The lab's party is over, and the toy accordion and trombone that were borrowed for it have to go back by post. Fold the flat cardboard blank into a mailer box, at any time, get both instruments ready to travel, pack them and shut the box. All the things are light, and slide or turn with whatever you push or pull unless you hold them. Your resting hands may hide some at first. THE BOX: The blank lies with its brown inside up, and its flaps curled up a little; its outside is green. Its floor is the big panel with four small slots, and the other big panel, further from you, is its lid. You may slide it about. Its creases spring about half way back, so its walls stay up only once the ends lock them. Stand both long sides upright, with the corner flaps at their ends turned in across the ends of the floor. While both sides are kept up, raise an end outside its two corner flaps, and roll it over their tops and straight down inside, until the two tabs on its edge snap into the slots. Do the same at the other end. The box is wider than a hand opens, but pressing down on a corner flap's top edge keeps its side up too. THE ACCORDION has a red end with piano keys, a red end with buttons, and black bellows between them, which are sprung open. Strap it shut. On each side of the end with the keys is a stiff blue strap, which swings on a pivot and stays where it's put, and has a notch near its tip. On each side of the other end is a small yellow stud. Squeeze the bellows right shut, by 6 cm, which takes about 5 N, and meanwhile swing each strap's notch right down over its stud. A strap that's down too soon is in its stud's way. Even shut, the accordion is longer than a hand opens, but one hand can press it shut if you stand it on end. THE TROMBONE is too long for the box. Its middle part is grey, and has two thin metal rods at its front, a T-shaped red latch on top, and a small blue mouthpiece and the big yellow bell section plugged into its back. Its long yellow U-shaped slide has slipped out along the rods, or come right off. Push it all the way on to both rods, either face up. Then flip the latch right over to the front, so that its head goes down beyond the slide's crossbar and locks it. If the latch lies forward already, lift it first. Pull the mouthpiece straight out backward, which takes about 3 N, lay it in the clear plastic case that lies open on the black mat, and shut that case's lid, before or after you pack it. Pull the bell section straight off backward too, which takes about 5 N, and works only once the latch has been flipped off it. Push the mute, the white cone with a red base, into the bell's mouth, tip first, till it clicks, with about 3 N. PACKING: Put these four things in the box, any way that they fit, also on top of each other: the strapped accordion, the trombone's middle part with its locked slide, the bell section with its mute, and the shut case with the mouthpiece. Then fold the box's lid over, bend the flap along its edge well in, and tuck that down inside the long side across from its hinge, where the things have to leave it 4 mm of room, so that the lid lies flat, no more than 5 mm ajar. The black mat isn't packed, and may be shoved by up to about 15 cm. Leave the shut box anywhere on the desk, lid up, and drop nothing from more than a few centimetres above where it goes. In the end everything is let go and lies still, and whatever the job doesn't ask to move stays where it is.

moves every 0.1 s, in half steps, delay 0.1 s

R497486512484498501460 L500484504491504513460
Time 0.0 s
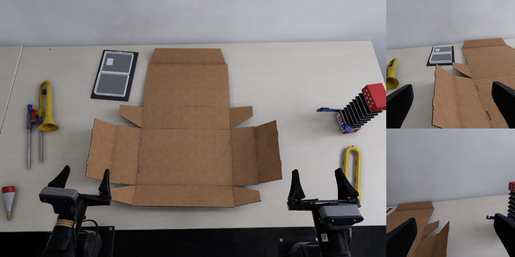C566 R575665299496503600600506504100 L430680303507527596600502492100

R491474525470498504460 L498470508481506525460
R488462539460496504460 L499454516478510533460
R485458547458494504479 L499448522476514539460
R481468557456494506492 L502452530474516539460
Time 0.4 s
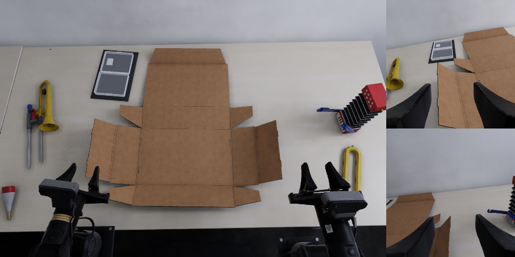C566 R574662303494520598600508504048 L430676304506537593599512488045

R480474565456494506500 L502456536474518537464
R476484573456492508500 L502460544474520535480
R474490578456490508500 L501464548474524535500
R472500582458488508500 L503470554474526532500
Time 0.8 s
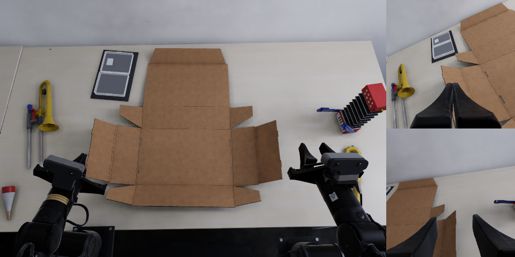C566 R570658315488547587599514506044 L430669310505554584591533474000

R472506582458488508500 L507474558474528530500
R481506557472492506500 L506482542483518517500
R483512555472492508500 L502488542483516515500
R481520563470492508500 L501494548481520519500
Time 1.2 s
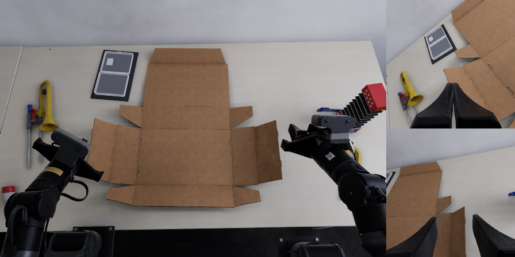C566 R566659326482563575598519508044 L430666318507565576582540459000

R483514555476492507500 L502494544483518515500
R481524557474490507500 L503496548483520515500
R479530561472490508500 L501500552481520515500
R481526557474490507500 L501500548485520513500
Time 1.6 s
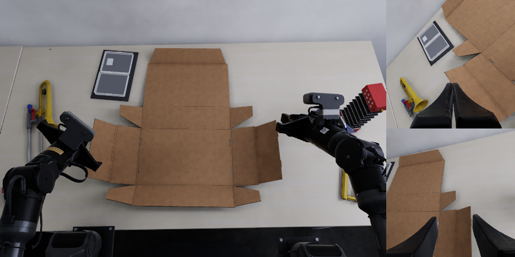C566 R563664335476573564597524509044 L431666324508572569573543447000

R481534557474490509500 L501504550485520511500
R479540559472488510500 L501510554483524511500
R479540553474490509500 L501510552483522511500
R479546551474490509500 L501514552483522511500
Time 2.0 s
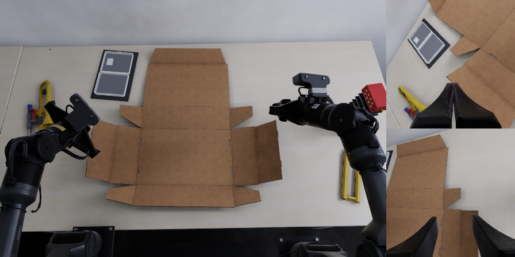C566 R559671345468582548595531510044 L430669334510581558560541432000

R479552553475488511500 L499520554482524509500
R479550549477488511500 L499520552484524509500
R480556545475488513500 L499526552484526507500
R478560543475488513500 L499530554484526507500
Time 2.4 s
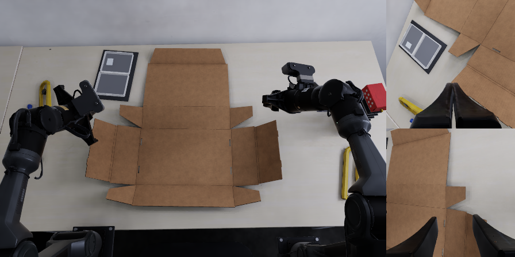C566 R556681353461586534592538510044 L430673342512587549548538421000

R480562541475488513500 L499530552484524505500
R480566537477488513500 L499536550484526505500
R480570533477486515500 L499540548484526503500
R480570531477486515500 L499542548484528503500
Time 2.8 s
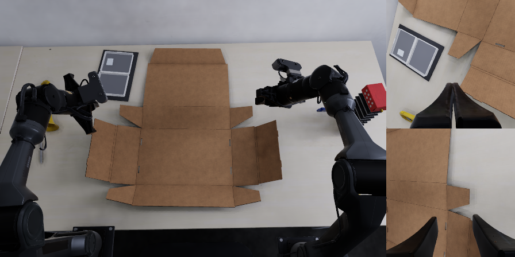C566 R553691359455587520589544510044 L429678349515591540536532413000

R487544519485492511500 L497550550484530503500
R494518508492496506500 L497552548484530501500
R498498504 L496550542486528499500
R500494504 L498544532488524499500
